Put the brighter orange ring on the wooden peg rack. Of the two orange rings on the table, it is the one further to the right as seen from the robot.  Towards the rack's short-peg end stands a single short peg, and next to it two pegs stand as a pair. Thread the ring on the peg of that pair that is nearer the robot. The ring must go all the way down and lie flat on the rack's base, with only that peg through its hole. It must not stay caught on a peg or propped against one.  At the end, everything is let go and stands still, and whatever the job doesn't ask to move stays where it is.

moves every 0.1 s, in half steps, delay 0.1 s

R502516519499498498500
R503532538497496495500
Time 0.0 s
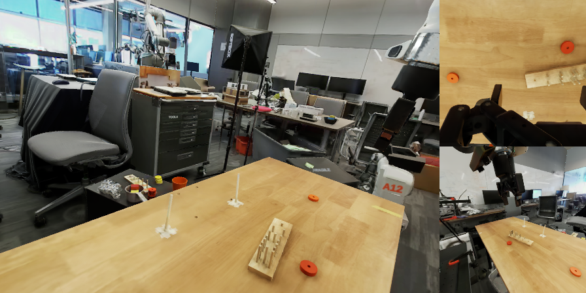C517 R589528369488599511435500424084e677418287

R506548561497494495500
R505558581497492495500
R504564596497492495500
R502550581499494496500
R500552580499494496500
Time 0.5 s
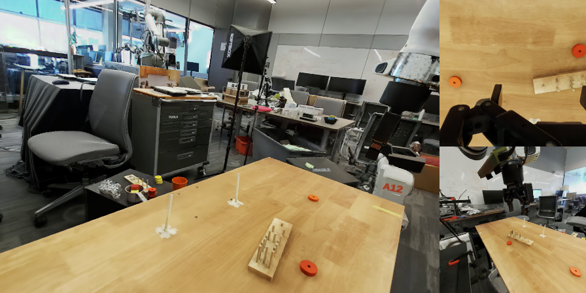C517 R591536377490599508436499423084e670417295

R499552582499492496500
R500556588499492496500
R499546576499494498500
R498550578499494498500
R497552582499494498500
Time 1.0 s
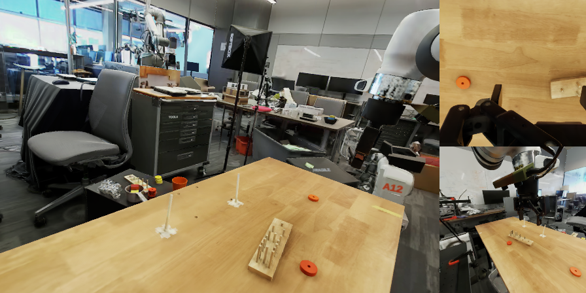C517 R593546389493600506439500421084e660418307

R498558588499494498500
R497548575
R498552578499494498500
R497554582498494500500
R498558588498494500500
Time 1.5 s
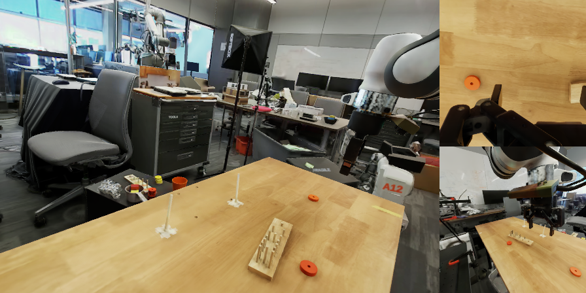C517 R594555400495600504441501420084e651421318

R499548576
R498552578499494498500
R497556582499494498500
R498560588499494498500
R499550576
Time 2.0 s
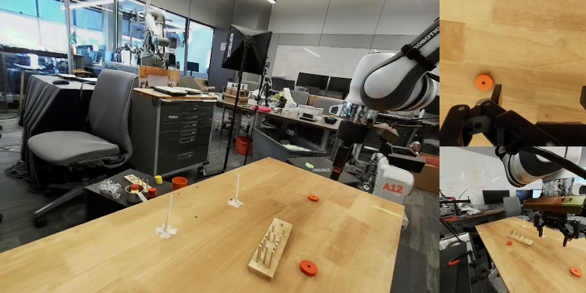C517 R595564411497600503443500418084e644427329

R499556576498494500500
R499560576498494500500
R497566582498492500500
R496554569
R495562567498494500500
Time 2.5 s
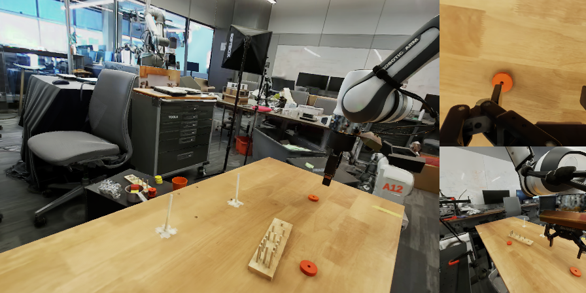C517 R597575423499600502445501417084e638435339

R492566562
R492568562498494500500
R491564557498494500500
R490558549
R489550538
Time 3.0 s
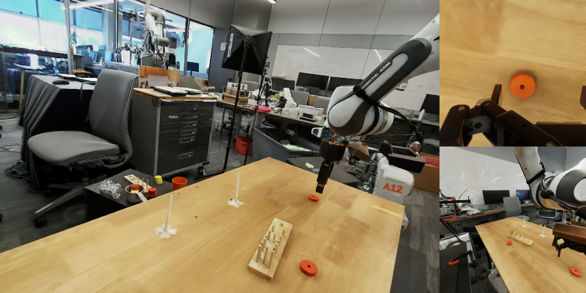C517 R598586431501600501447501415084e633444348

R489540530
R490532526
R490526524
R491522520
R492520519
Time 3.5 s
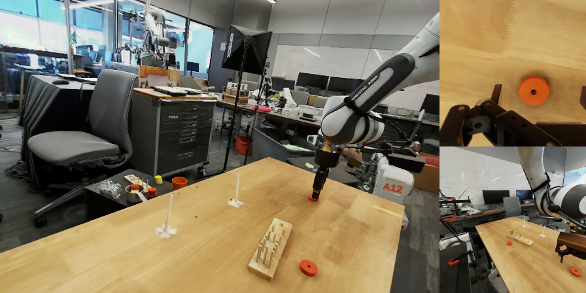C517 R598593434502600500447501415084e631450353

R490522516
R490522516
R490516514
R490510514
R490504514
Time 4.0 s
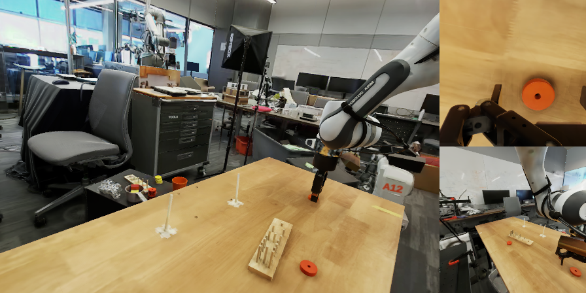C517 R598596435503600500447501415084e631453354

R491502512
R491502512
R491502510
R491502510
R491502510
R491502510
R491502510
R493502511
R496502507
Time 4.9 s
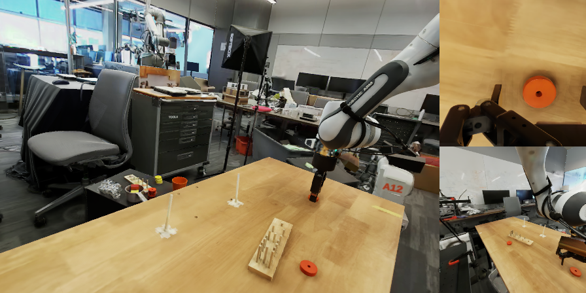C517 R597596436501600500448501415084e631453355

R499502506
R498500501
hold
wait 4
R500500500500500500460
R500500500500500500460
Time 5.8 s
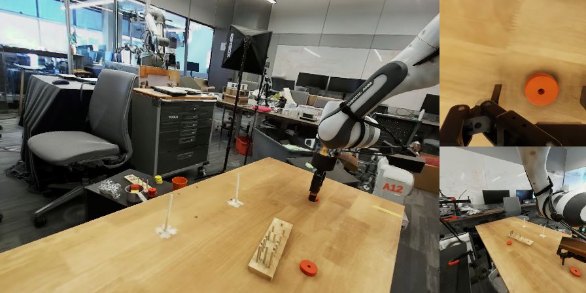C517 R597597437500600500448500415083e631454355

R500500500500500500460
R500500500500500500460
R500500500500500500460
R500500500500500500460
R500500500500500500460
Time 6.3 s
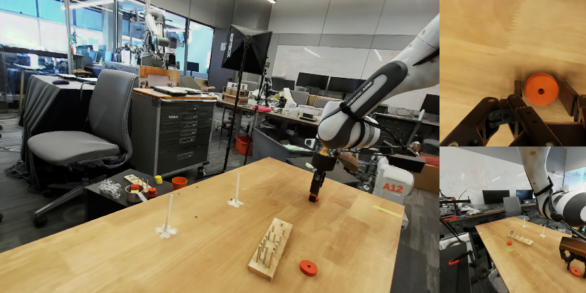C517 R597597437500600500448500415040e631454355

R500500500500500500464
R500500500500500500464
R500500500500500500464
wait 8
R500486500
R500472498
R494446490
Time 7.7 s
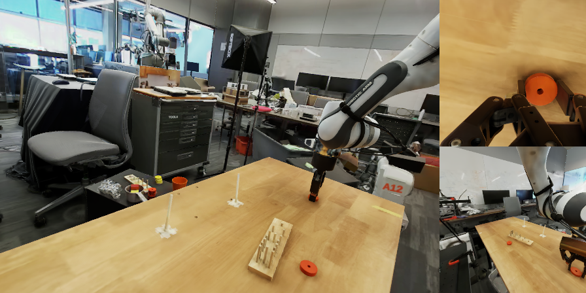C517 R597596437500600500448500415036e631453355

R491422479
R472408446
R460402410
R453422386495502497490
R453444376493504494490
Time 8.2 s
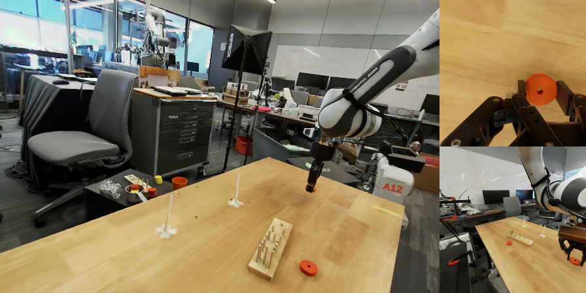C517 R590586435498600502449501414036e632448351

R465462381493504494490
R471476388496506493490
R474482393497506493490
R472484401499506494490
R469484404499504494490
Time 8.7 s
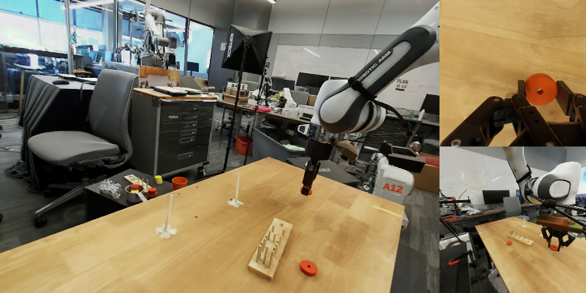C517 R579582417498600499449498414036e629441342

R467484406501504494490
R468484410503504495490
R468484410503504495490
R466484408503504495490
R469484413503504497490
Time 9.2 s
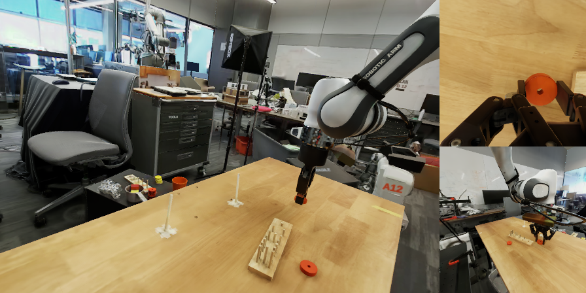C517 R569582402498600498449497414036e626439336

R467486412505504497490
R469488413505504497490
R471488415505504495490
R472490417505504495490
R476492427505504495490
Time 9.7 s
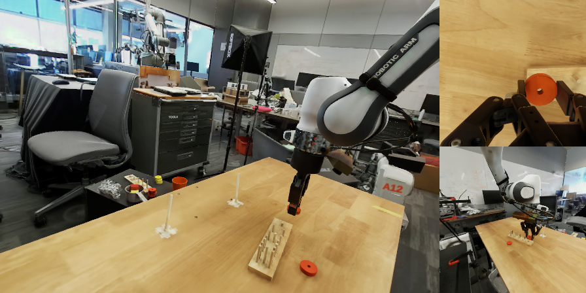C517 R559582387498600498449497414036e624437330

R483492441505504497490
R491496451503504497490
R497498460503506497490
R503498470505506497490
R506502477505504497490
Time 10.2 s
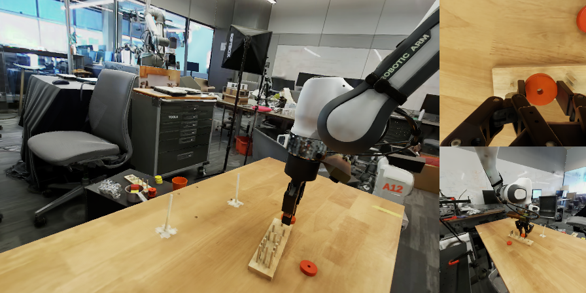C517 R553583377498600498449497414036e621437327

R507506479505504495490
R510506484503504495490
R506508493505504495490
R504510499505504497490
R504508501505504497490
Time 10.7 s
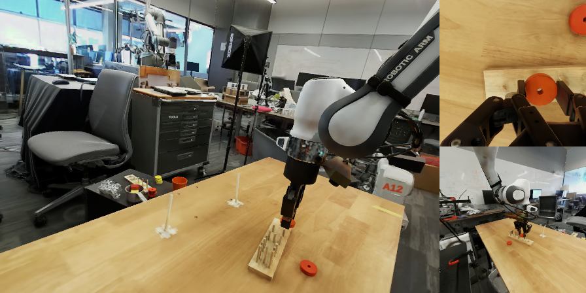C517 R552584375498600498449498414036e621437326

R501510504503504497490
R498512508503504495490
R496510507503504497490
R499508506503504497490
R501504504503504497490
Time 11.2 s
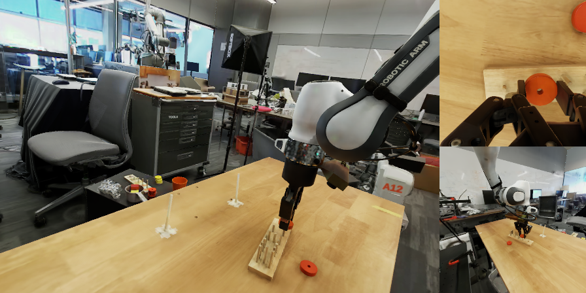C517 R551585376498600498449498414036e620438327

R503502503503504497490
R503500503503504497490
R503500503503504497490
R503500503503504497490
R504500501503504497490
R506500501503504497490
R506502501
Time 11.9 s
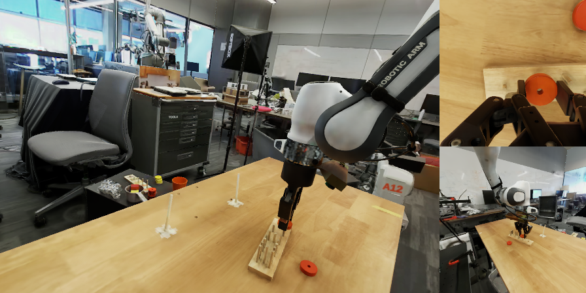C517 R551586376498600499448498414036e619439327

R506502501
R506500501
R504500501
R504500501
R504500501
R504500501
R504500501
R504500501
hold
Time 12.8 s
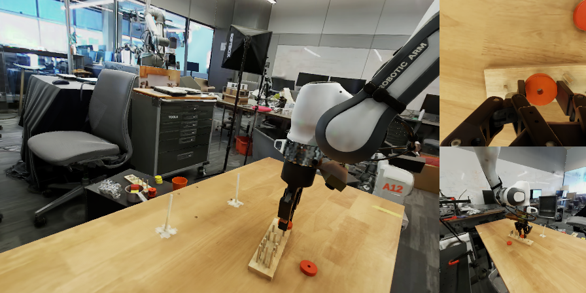C517 R551586376499600499448499415036e619439327

hold
hold
R502502499
R502504499
R502508499
R502508499
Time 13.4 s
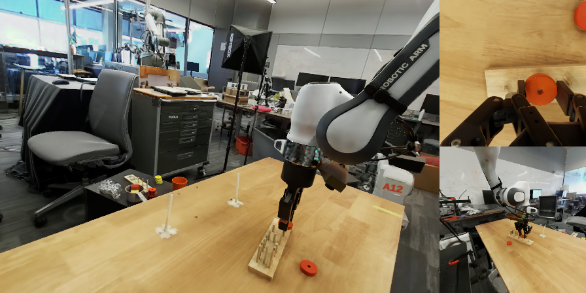C517 R552586376500600500447500415036e619439327

R500510500
R498508500
R498508501
R496508501
R495506503
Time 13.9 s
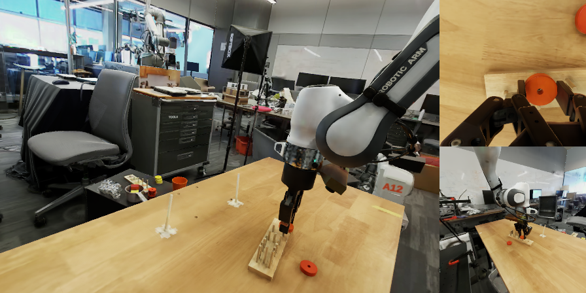C517 R552587376501600499447500415036e619440327

R495504503
R495502503
R495502503
R493502503
R495502503
R496502501
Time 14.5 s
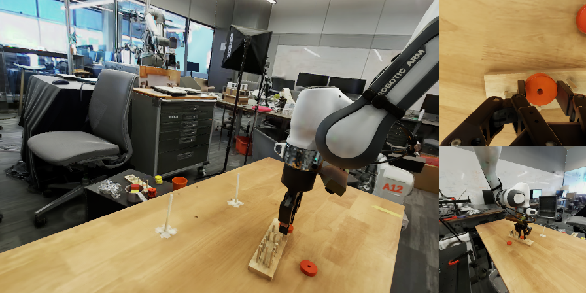C517 R552588376500600499447500415036e618440328

R496500501
hold
hold
hold
hold
R498502501
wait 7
R500504500
R500506500
R500506500
R500508500
R500508500
R500510500
R500512500
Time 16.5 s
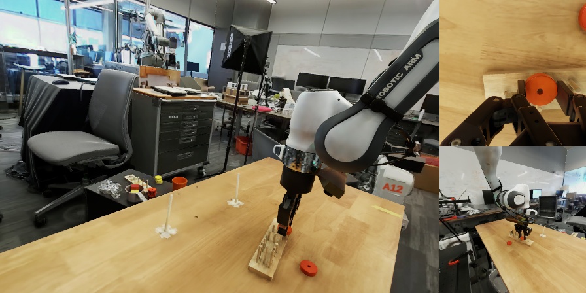C517 R552590376500600500447500415036e617441328

R500514500
R498514500
R498514500
R498514500
R498514500
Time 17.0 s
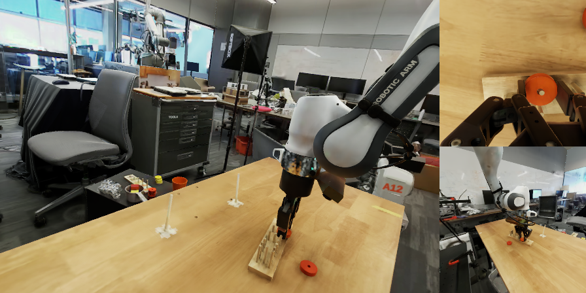C517 R552592376500600500447500415036e616442329

R498510500
R498506500
hold
hold
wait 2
R499500498500500500514
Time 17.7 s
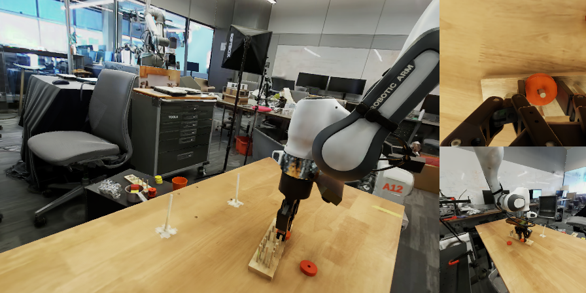C517 R552593376500600500447500415036e616443329

R499500498500500500508
R499500498500500500508
hold
hold
hold
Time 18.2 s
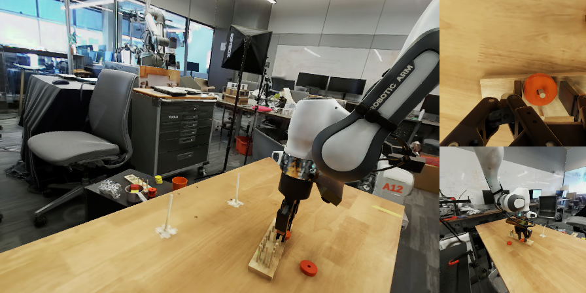C517 R551594376500600500448500415044e616443329

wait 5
R502490500
R502480500
R502454500
R502428499
R507398496
R512376491
R519382488497500495540
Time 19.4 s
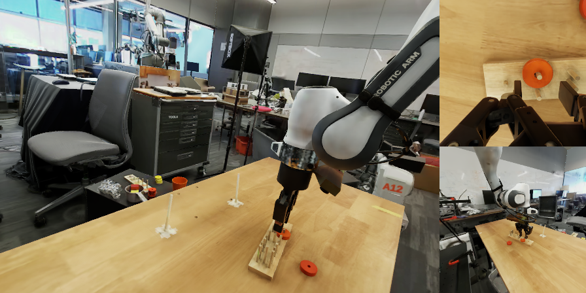C517 R549586378498600501447500415044e618440327

R524396485497498495540
R531432483497498493537
R533464483497498493528
R532484485497498493520
R530494487497498493511
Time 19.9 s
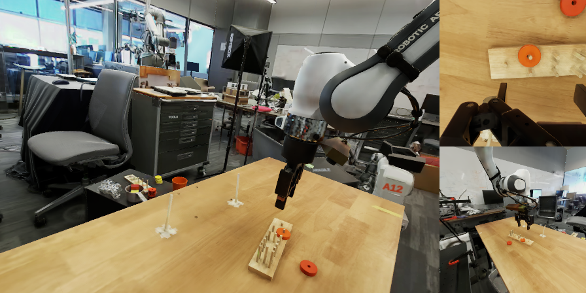C517 R548572378497600501447499415078e625433323

R527494488497498493500
R525492489497498493500
R523492491499498494500
R523492491499498494500
R523492491499498494500
R523492491499498494500
R522490493499498494500
R520490492
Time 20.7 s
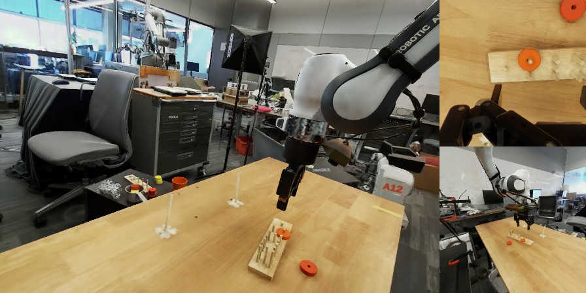C517 R549572377498600500447500415084e625433323

R515490495
R512492495
R511492496
R509494496
R509494496
R509494496
R509494496
R509494498
R509494498
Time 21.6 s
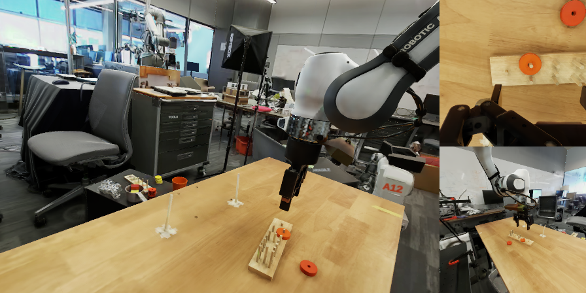C517 R551572376500600500448500415084e626432322

R506494499
R504496499
R502498499
hold
hold
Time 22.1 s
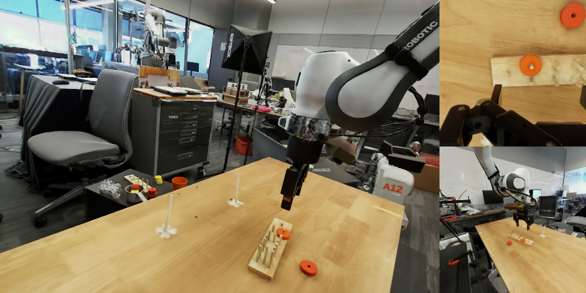C517 R551571376500600500448500415084e626432322

hold
hold
hold
hold
hold
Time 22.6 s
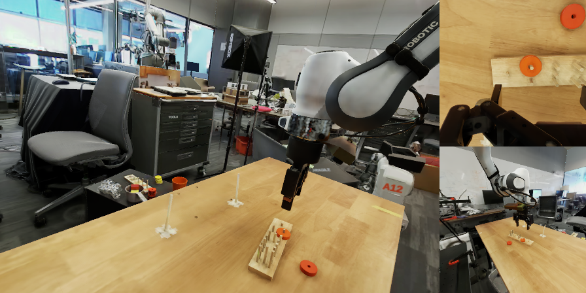C517 R551571376500600500448501415084e626432322

hold
hold
hold
hold
hold
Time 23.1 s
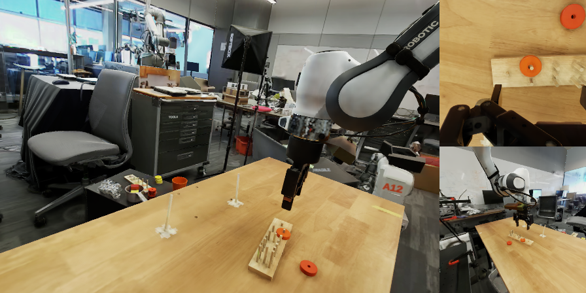C517 R552571376500600500448500415084e626432322

done
